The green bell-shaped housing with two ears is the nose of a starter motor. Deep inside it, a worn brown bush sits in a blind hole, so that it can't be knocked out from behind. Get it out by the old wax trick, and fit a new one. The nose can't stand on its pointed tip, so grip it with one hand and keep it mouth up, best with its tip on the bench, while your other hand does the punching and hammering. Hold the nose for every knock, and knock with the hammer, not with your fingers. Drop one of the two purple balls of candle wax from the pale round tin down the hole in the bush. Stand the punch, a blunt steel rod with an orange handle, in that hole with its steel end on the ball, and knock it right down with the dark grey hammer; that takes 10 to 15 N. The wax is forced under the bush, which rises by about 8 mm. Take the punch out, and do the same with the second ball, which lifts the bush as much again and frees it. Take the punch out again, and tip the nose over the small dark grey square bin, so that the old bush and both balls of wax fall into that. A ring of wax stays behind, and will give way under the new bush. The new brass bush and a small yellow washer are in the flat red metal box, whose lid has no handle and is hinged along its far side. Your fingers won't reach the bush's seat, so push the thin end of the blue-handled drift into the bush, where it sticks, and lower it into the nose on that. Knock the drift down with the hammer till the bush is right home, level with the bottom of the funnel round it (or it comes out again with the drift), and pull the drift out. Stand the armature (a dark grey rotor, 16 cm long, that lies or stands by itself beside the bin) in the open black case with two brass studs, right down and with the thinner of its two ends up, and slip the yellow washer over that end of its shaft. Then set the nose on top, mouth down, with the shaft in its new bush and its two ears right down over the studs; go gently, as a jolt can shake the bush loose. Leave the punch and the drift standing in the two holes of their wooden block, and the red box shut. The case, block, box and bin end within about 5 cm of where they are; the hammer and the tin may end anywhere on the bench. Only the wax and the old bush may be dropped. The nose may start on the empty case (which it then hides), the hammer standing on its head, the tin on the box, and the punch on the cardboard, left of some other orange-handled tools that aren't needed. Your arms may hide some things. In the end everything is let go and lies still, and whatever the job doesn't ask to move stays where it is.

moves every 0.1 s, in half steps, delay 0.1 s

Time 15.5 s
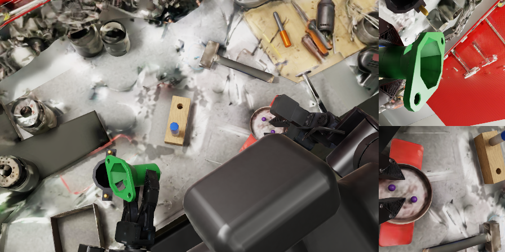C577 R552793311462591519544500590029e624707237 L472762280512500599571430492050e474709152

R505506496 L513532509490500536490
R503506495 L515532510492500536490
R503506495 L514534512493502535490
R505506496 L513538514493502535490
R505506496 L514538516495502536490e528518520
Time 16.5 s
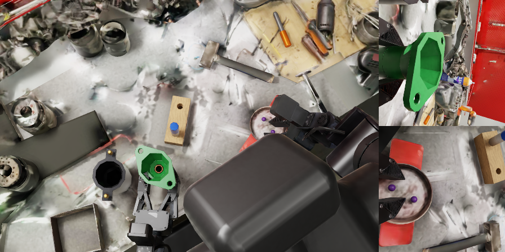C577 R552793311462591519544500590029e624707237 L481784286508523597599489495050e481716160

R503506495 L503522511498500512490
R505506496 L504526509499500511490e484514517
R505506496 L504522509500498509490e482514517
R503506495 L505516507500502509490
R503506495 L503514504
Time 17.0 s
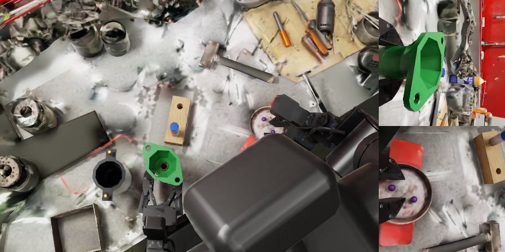C577 R552793311462591519544500590029e624707237 L482790288505526596600499495050e480719164

R505506496 L498510504
R505506496 L498508504
R503506495 L500508504
R503506495 L501508503e484508509
R505506496 L501508503e481508510
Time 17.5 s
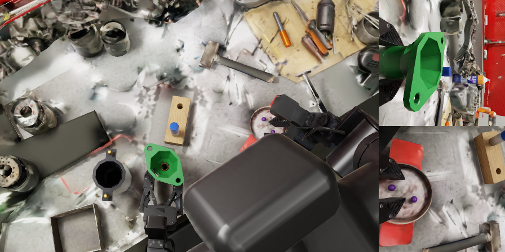C577 R552793311462591519544500590029e624707237 L482793288505526596600499495050e479721166

R505506496 L501504503
R503506495 L499504502
R503506495 L498504499
R505506496 L498504499
R505506496 L498504499
R503506495 L498504499
R503506495 L498504499
R505506496
R505506496
R503506495
R503506495
R505506496
R505506496
R503506495
R503506495498502499471
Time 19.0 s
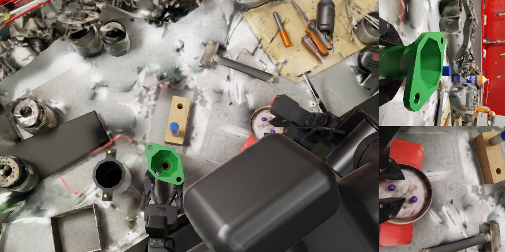C577 R552793311462591519544500590029e624707237 L482793288506525597600499494050e477721167

R505506496497502501471
R508508498498502499480
R510510498499502497491
R510508498499502497491
R511508497497502496491
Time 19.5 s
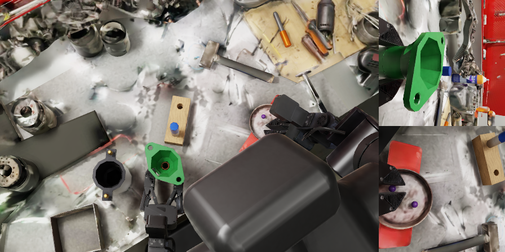C577 R551792311461590519544500590010e625707237 L482793288506525597600499494050e477721167

R498474492497498501491
R485438490498494504491
R456436488502488510491
R443456483501484514491
R436468475499482515491
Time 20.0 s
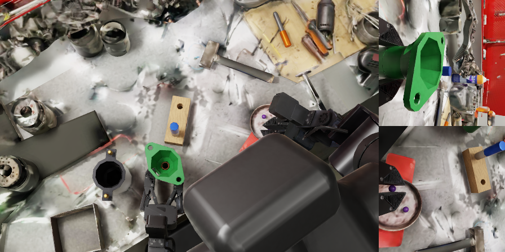C577 R544782308455588515537503593010e626706238 L482793288506525597600499494050e477721167

R460480486500490509491
R456482485500488509491
R442478481499482511491
R430472479500480513491
R455480487500488509491
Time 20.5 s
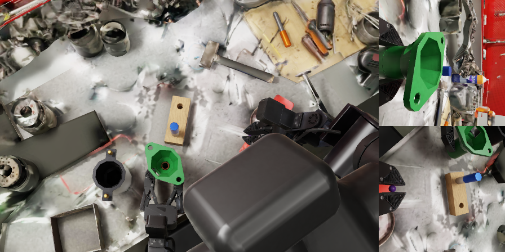C577 R530777303445583508524506597010e626708244 L482793288506525597600499494050e477721167

R454482484501486507491
R441482480500480509491
R431478477502478510491
R456486488502486505491
R456488485500486504491
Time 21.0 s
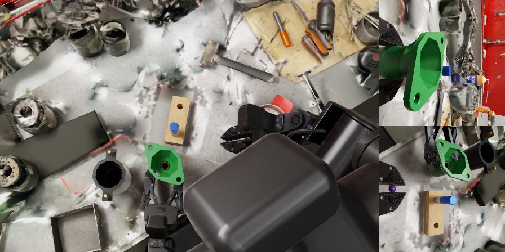C577 R517772298439580500509507599010e624713252 L482793289506525597600499494050e477721167

R441488482502482505491e470530543
R430484479502478505491
R454490484501486503491
R452490488503486504491
R440494481504480502491
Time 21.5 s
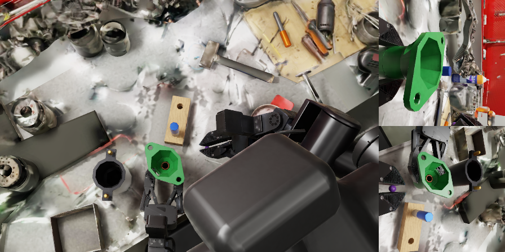C577 R505770294437578493496506600010e618718262 L482793289506525597600499494050e477721167

R430492479504476502491
R454492489504486502491
R453494491504488500491
R446498483503484499491
R441494482504482500491
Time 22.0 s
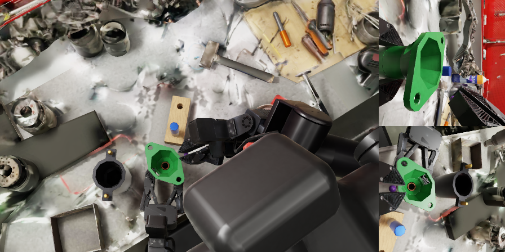C577 R490769288439578484479503598010e608724274 L482793289506525597600499494050e477721167

R454496489504488500491
R468496492502492501491
R479506493501494498491
R480514494501494498491
R482512495
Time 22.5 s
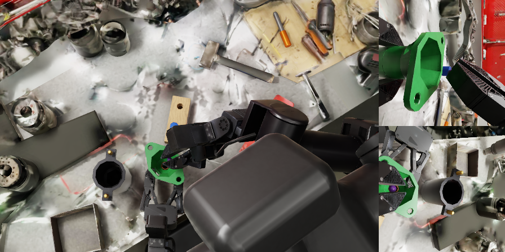C577 R483770286441579481471501596010e599726280 L482793289505525597600499494050e477721167

R487510495502496501491e488506493
R488508493
R490510490
R489508494498498499491
R489508499501496498491
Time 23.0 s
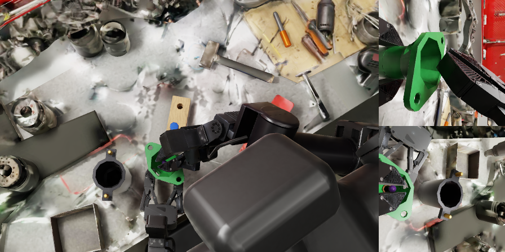C577 R480772285442579481469500595010e597727280 L482793289505525597600499494050e477721167

R489506499
R495502497
hold
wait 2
R502508501
R505514503
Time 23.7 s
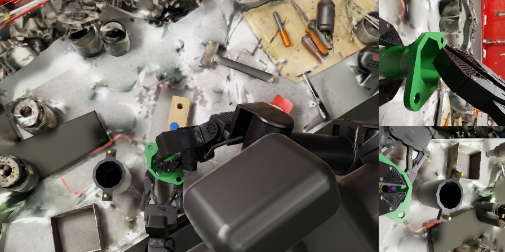C577 R479773284442579480468500595010e596727280 L482793289505525597600499495050e477721167

R510520503
R506514501
R504512500
R502512501
R504514502
